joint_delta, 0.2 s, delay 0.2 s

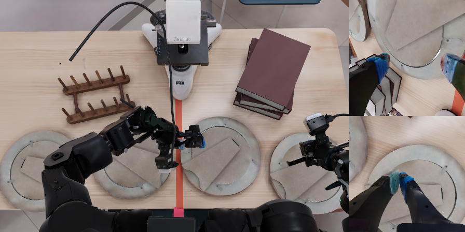R joints -27 56 14 88 50 24 -41, 235 -334 118, 45 14 -88, 30 -95 0, 0. L joints -44 -22 76 68 78 -12 -49, 249 -43 85, -12 -64 -76, 14 75 -65, 62. Camera 7 3 998, 34 1 -94, -2 -100 -1

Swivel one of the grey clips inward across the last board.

R469484488546470486514500 L522465475522468499512500
